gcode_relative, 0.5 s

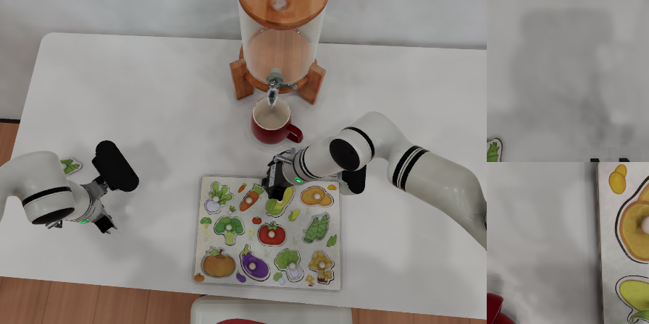R 351 11 16, 5 39 -92, -99 13 0, 0. L 282 353 46, 7 18 -98, -80 -58 -17, 23. Camera 156 18 836, 28 5 -96, 0 -100 -5

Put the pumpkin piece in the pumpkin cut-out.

T2 G91 G1 X39.3 Y114.1 Z-2.1 A0.0 B8.4 C-47.9 S23.2
